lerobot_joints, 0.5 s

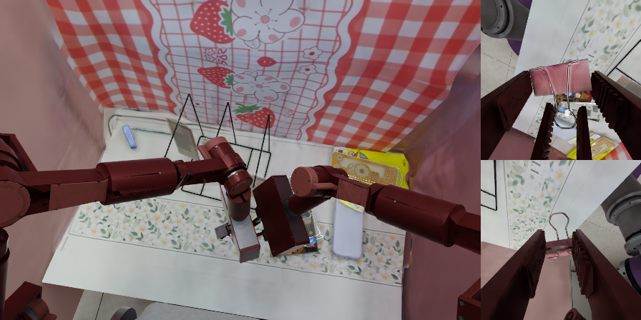R joints 62 96 -48 -103 19 -40 -91, 300 -41 247, -20 49 -85, -91 -41 -2, 22. L joints 130 -102 -131 -88 20 -56 14, 282 -12 243, -11 -2 -99, 90 42 -11, 55. Camera 85 -44 1146, 41 6 -91, 14 -99 0
{"right_j1.pos": 61.5, "right_j2.pos": 95.6, "right_j3.pos": -47.6, "right_j4.pos": -103.1, "right_j5.pos": 19.4, "right_j6.pos": -39.9, "right_j7.pos": -91.2, "right_grip.pos": 24, "left_j1.pos": 129.9, "left_j2.pos": -101.7, "left_j3.pos": -131.3, "left_j4.pos": -87.7, "left_j5.pos": 20.1, "left_j6.pos": -55.9, "left_j7.pos": 14.0, "left_grip.pos": 60}

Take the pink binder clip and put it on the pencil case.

{"right_j1.pos": 61.5, "right_j2.pos": 95.6, "right_j3.pos": -47.6, "right_j4.pos": -103.1, "right_j5.pos": 19.4, "right_j6.pos": -39.9, "right_j7.pos": -91.2, "right_grip.pos": 17, "left_j1.pos": 129.9, "left_j2.pos": -101.7, "left_j3.pos": -131.3, "left_j4.pos": -87.7, "left_j5.pos": 20.1, "left_j6.pos": -55.9, "left_j7.pos": 14.0, "left_grip.pos": 73}
